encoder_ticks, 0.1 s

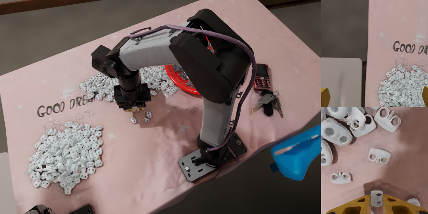R joints 30 98 58 -52 -1 48, 237 -89 21, -4 0 -100, -31 -95 2, 10. L joints 12 78 99 -83 6 11, 281 272 305, 49 0 -87, 0 -100 0, 94. Camera -120 0 699, 42 -21 -88, -44 -90 0
2389,3166,2709,1460,2040,2597,10,2187,2936,3180,1106,2119,2168,94

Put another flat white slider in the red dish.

2389,3144,2723,1438,2047,2597,4,2187,2936,3180,1106,2119,2168,94
